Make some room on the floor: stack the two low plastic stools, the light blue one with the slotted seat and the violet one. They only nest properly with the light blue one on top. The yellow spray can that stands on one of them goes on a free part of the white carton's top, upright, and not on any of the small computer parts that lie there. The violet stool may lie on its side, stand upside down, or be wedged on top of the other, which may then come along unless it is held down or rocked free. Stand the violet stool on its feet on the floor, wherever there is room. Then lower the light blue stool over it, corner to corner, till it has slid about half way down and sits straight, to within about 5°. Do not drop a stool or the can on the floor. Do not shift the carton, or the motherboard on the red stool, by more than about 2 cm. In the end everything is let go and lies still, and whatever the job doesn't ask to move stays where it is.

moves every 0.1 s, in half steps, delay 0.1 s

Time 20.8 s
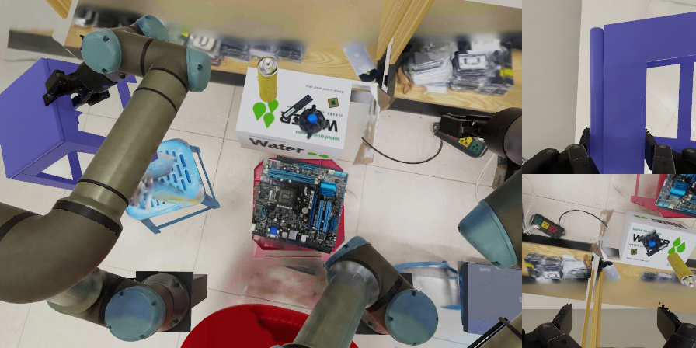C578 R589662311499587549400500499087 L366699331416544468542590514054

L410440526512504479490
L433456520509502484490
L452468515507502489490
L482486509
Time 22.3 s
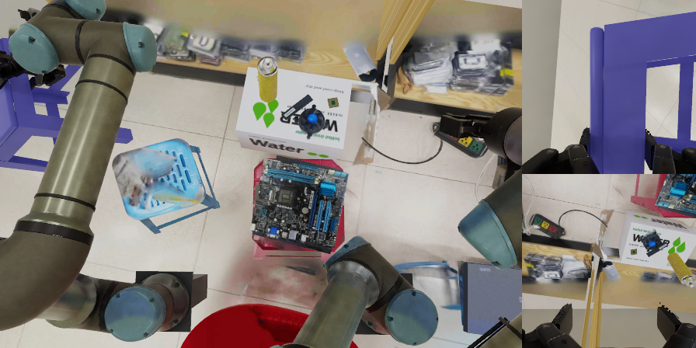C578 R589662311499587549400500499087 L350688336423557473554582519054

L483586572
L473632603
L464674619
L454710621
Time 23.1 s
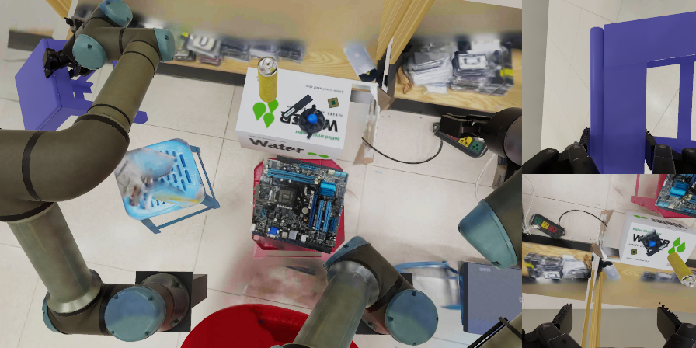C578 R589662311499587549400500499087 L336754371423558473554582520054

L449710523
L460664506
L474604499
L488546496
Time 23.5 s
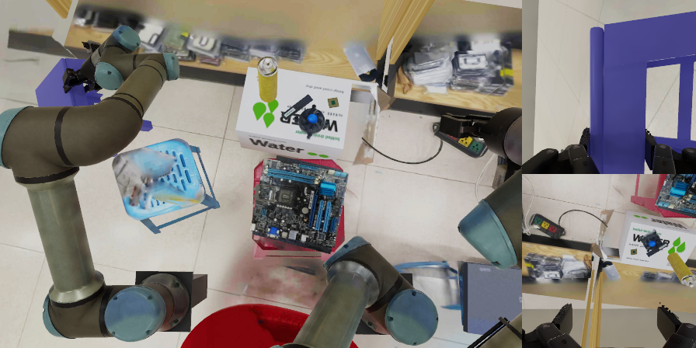C578 R589662311499587549400500499087 L328786373423558473554582519054

L496512499
hold
hold
L497502497
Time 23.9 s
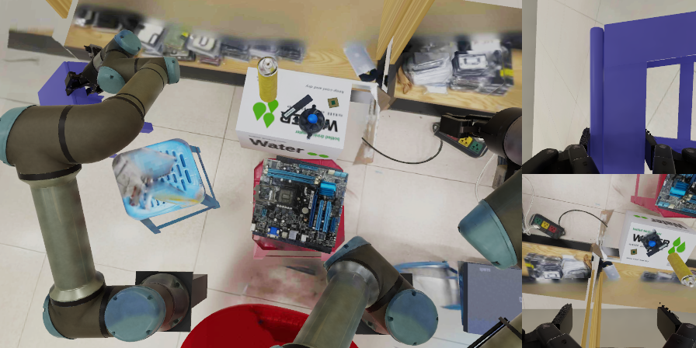C578 R589662311499587549400500499087 L328787374423558473554582520054

L497502497
hold
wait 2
L499504498498500505490
L499506498495500510490
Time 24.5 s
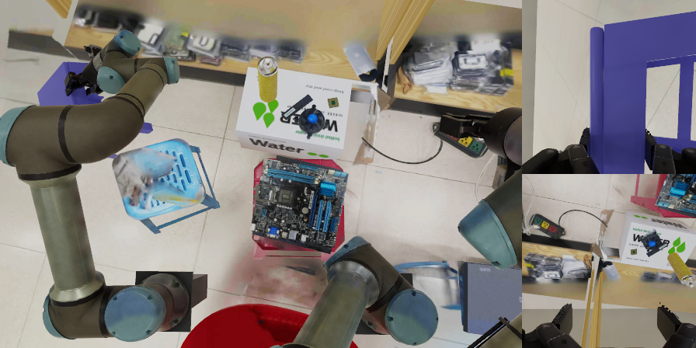C578 R589662311499587549400500499087 L328787373422557473554582519054

L499514498492502520490
L502518499490502525490
L502526499489502529490
L501526502489500529490
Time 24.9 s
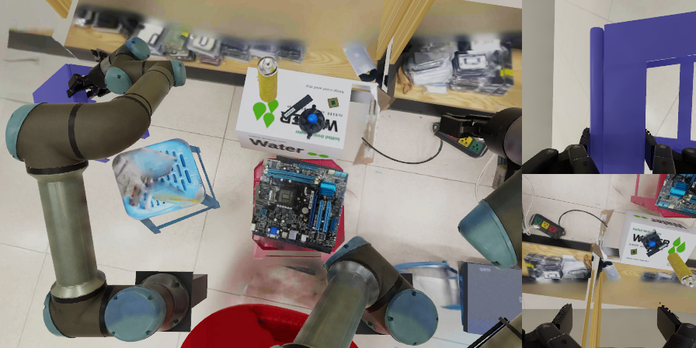C578 R589662311499587549400500499087 L327790373416546471543589514054

L501528502491500527490
L501528502492500524490
L502528499493500522490
L500528500495500521490
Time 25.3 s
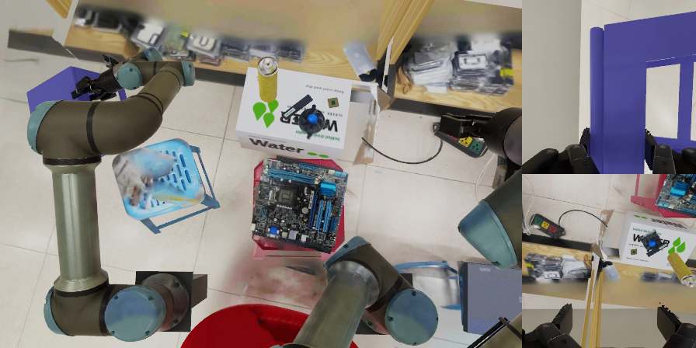C578 R589662311499587549400500499087 L327796373409527468526596508054

L501528502494500519490
L501530502493500517490
L503530501493500517490
L502528499495500517490
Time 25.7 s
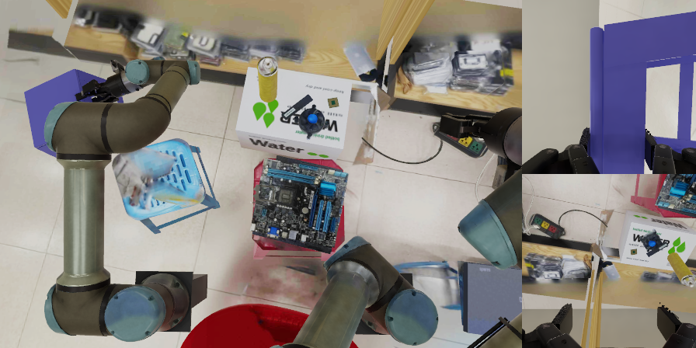C578 R589662311499587549400500499087 L327800373407517467516599504054

L502528499496502518490
L502528499493500517490
L503530501493500517490
L503528501495500515490
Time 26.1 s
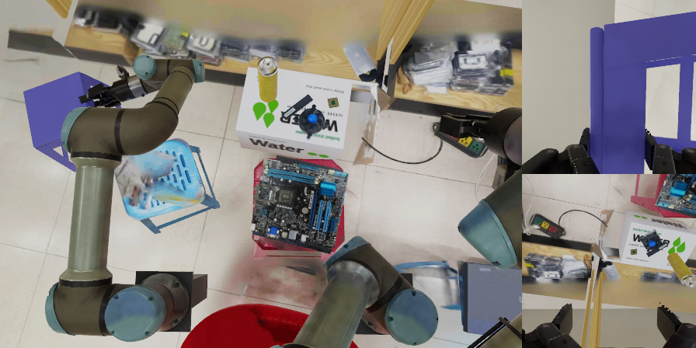C578 R589662311499587549400500499087 L327805373406505467505600501054

L502528499498500511490
L502526499499500509490
L502524499
L501518497
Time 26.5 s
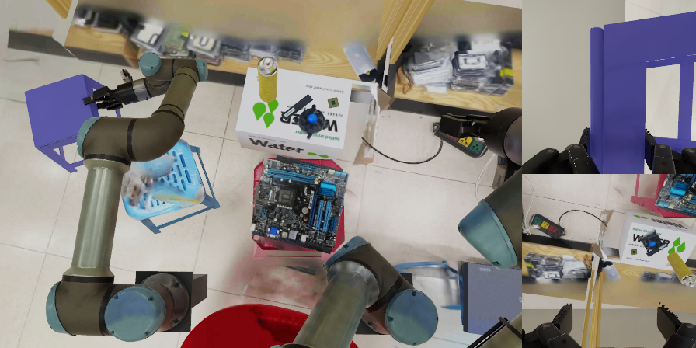C578 R589662311499587549400500499087 L327810373405498468498600499054

L501514497
L502510499
L502508499
hold
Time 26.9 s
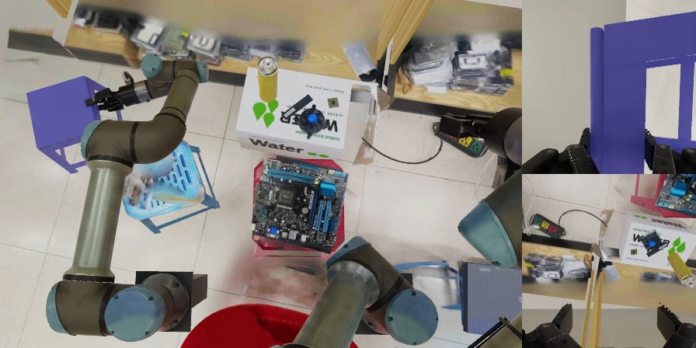C578 R589662311499587549400500499087 L327813373405497468497600499054

L501502497498500501534
L502500499498500501534
L502500499500500500534
L502500499500500500527
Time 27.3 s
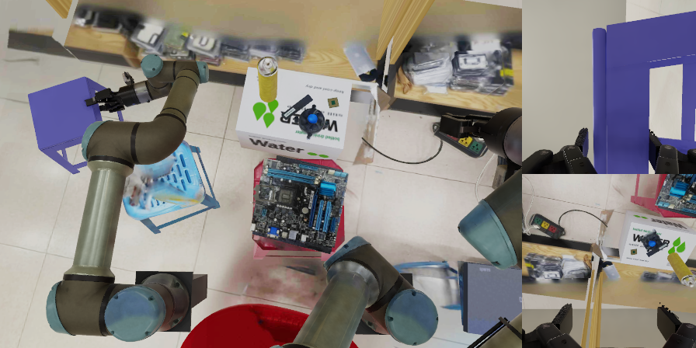C578 R589662311499587549400500499087 L327813373405497468497600498067

L502500499500500500514
L501496502
hold
hold
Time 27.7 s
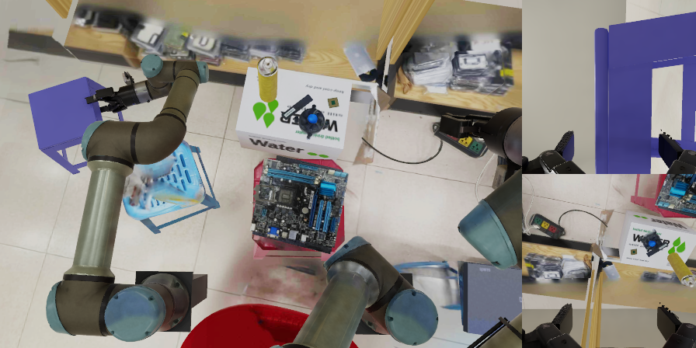C578 R589662311499587549400500499087 L327813373405497468497600498088

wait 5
L504500501
L510500503
L519500506501500497500
L524500508501500496500
L527492509
L528482513
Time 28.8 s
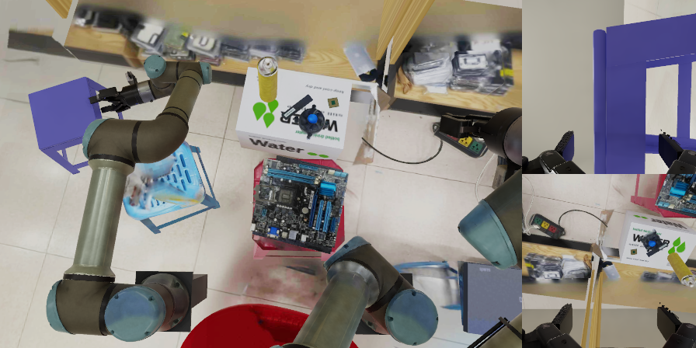C578 R589662311499587549400500499087 L331814373405498468499600498088

L527480511
L527480511
L525480510501500497500
L534452511501498497500
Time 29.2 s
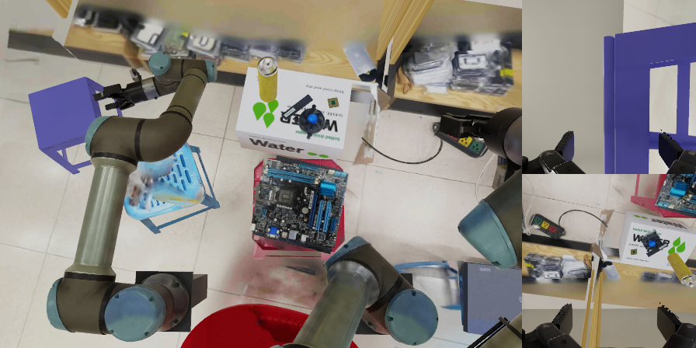C578 R589662311499587549400500499087 L336811375405499468499600499088

L541422513
L532408495500486500500
L516412473500476500500
L503428448500464500500
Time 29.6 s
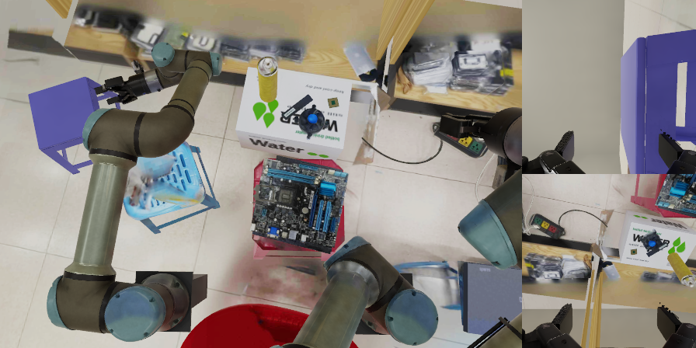C578 R589662311499587549400500499087 L342799375407500463500600499088

L501436438503460501500
L501446432501456502500
L501446432501454502500
L500448430500454500500
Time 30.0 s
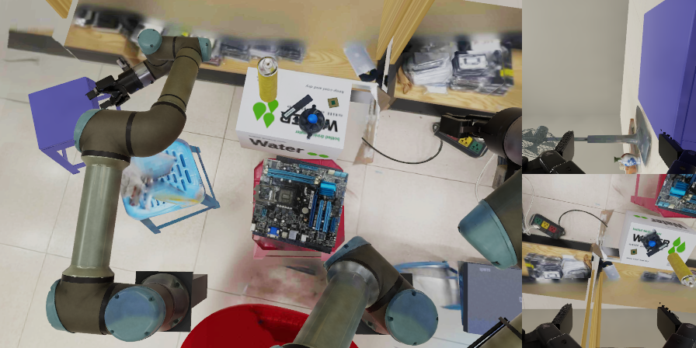C578 R589662311499587549400500499087 L342786363422499438500600499088

L502450429500454500500
L502448429500454500500
L503444433502454499500
L503446431502454499500
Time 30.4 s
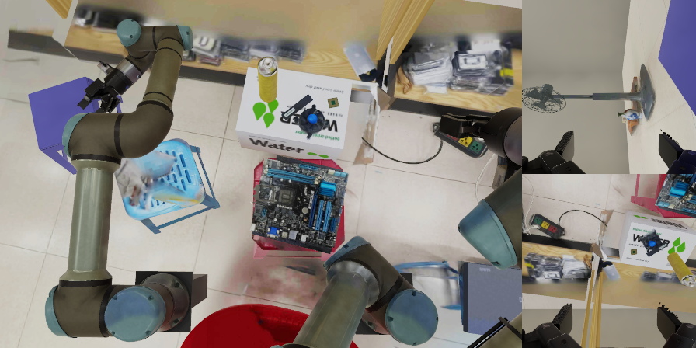C578 R589662311499587549400500499087 L343779351440499420500600499088

L503446433502454499500
L503446431500454500500
L503446431500454500500
L503446431500456500500
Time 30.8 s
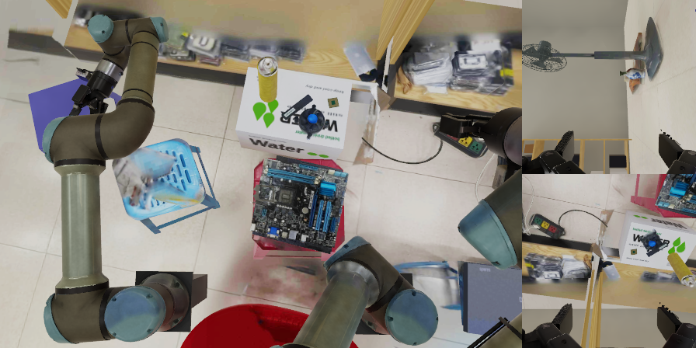C578 R589662311499587549400500499087 L344770338466499406500600499088

L503446433500456500500
L503446433500456500500
L503446433500454500500
L502446434500454500500
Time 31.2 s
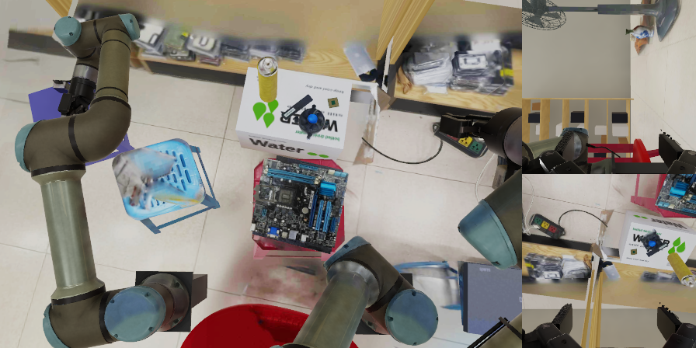C578 R589662311499587549400500499087 L345759324497499400500600499088

L502446434503454501500
L502448435503456501500
L503450437503458501500
L503462454500468500500
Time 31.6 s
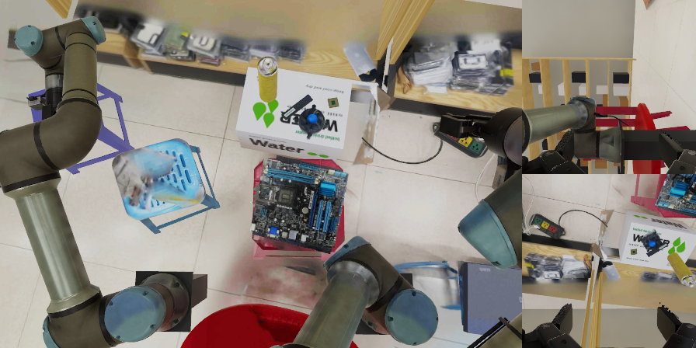C578 R589662311499587549400500499087 L345751314522499403500600499088

L501472468500478500500
L500488487500490500500
L500492494
hold
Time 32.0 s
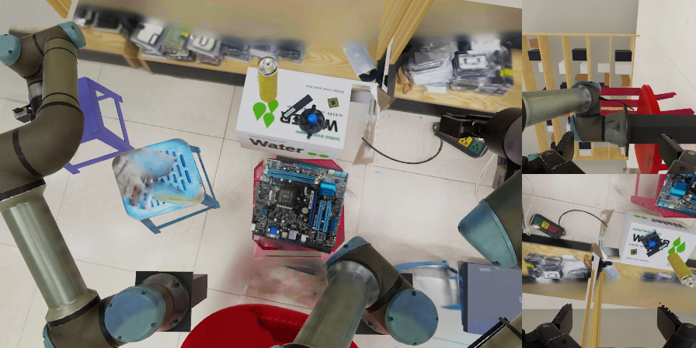C578 R589662311499587549400500499087 L345747308535499406500600499088

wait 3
L501506496500496500500
L508530487500484500500
L520562472500466500500
L530596459500450500500
L538620452500436500500
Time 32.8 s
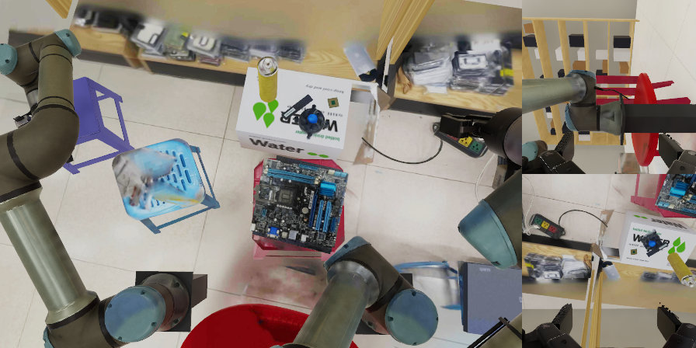C578 R589662311499587549400500499087 L348754305547500412500600500088

L544636452500424500500
L548646455499416498500
L546648462499410498500
L540644471499408498500
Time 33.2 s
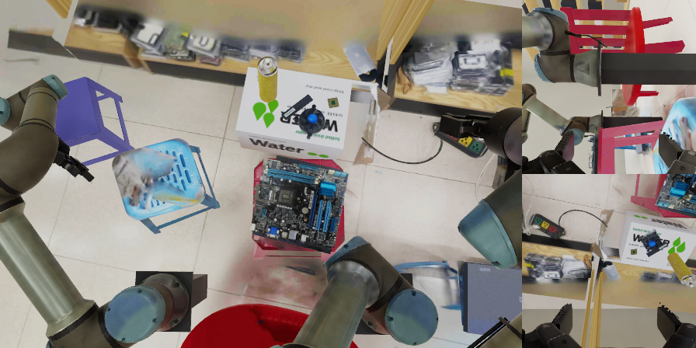C578 R589662311499587549400500499087 L357781296587500450500600500088

L532632476500408500500
L521620482500412500500
L511602483500418500500
L502586487500426500500
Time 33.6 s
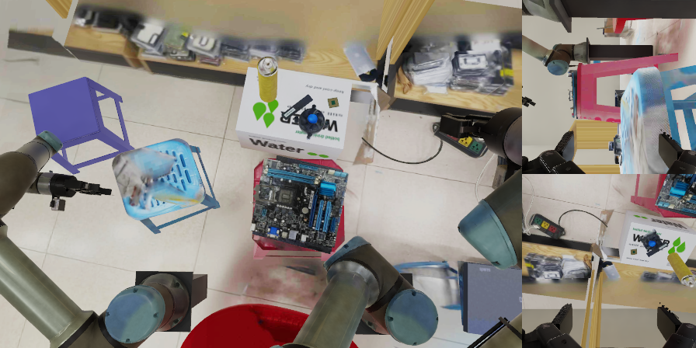C578 R589662311499587549400500499087 L361801293600500498500600500088

L498566488500438500500
L494548489500454500500
L497528492500472500500
L498514494500488500500
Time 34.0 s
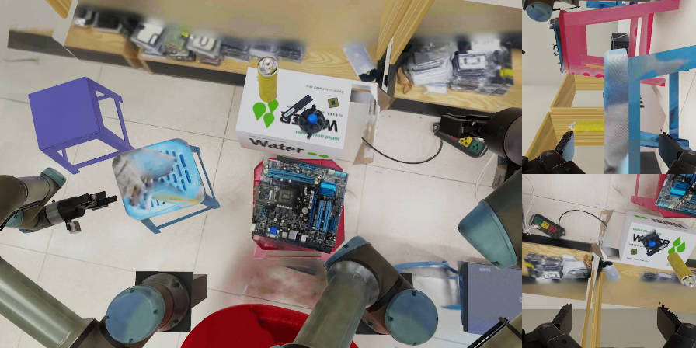C578 R589662311499587549400500499087 L360813291593500536500600500088

L501504497
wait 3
L503502501
L504502505
L510502509
L515502512499498498500
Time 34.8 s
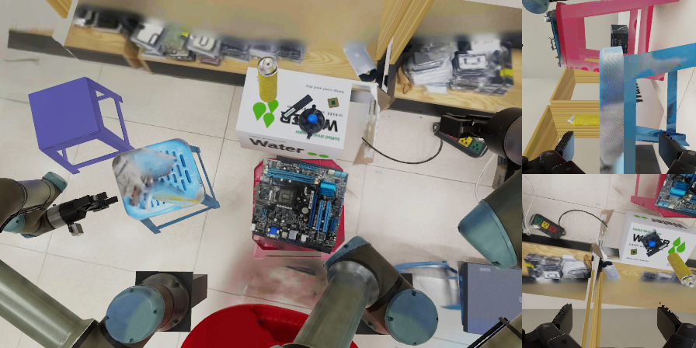C578 R589662311499587549400500499087 L361813292593500537500600500088

L521502512
L524502513
L527502511
L526500512
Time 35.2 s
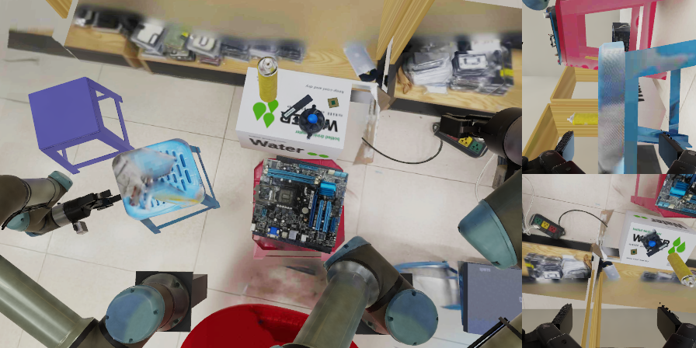C578 R589662311499587549400500499087 L365814294592499538501600500088

L526498512
L526498512
L526500512
L526500512
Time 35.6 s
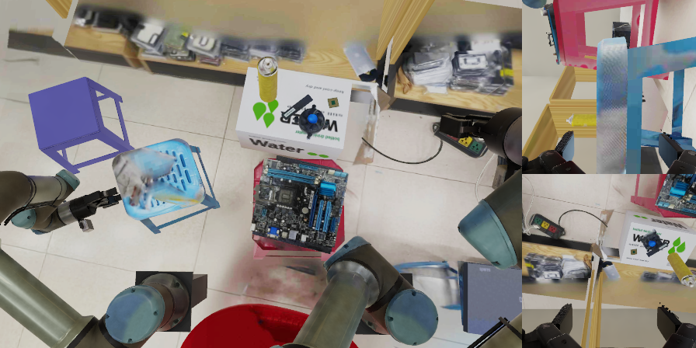C578 R589662311499587549400500499087 L369814296592499538501600500088

L524500513
L523498511
L516498509
L511498507
